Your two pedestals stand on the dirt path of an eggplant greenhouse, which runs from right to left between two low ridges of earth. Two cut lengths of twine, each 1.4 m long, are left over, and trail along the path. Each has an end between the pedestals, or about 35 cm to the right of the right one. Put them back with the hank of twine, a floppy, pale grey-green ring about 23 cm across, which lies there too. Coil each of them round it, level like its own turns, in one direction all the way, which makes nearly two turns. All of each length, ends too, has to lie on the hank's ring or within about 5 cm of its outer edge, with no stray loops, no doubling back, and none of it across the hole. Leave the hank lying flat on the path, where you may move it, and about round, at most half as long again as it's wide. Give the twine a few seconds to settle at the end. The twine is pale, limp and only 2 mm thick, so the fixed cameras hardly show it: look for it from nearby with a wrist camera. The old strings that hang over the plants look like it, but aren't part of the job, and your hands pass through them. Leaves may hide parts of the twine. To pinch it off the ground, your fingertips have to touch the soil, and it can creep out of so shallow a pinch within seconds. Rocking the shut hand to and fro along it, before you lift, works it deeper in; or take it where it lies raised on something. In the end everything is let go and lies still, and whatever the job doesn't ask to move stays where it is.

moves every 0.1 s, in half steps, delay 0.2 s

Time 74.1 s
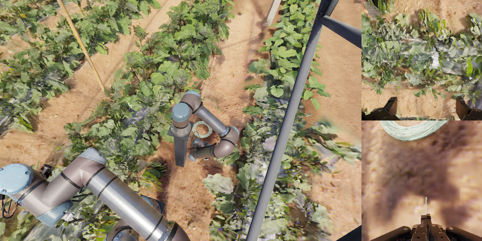C556 R555947449485594530594523476001 L360679296457589515470501405088

R504500511
R504500511499500498499
R504500509
R504500509
R503500507
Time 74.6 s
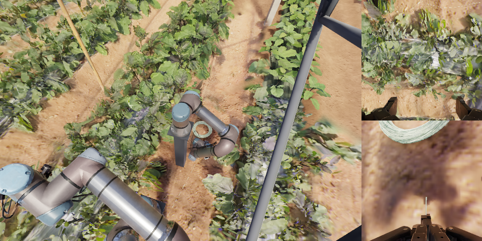C556 R556947451486594530595522476001 L360679296457589515470501405088

R503500507501498497499
R503498507
R503498507
R504498509499500496499
R504500509
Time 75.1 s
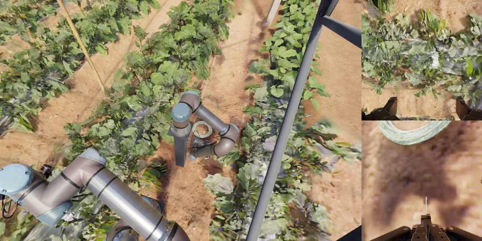C556 R556947452487595530595521476001 L360679296457589515470501405088

R504500509
R503500507
R501500504
hold
hold
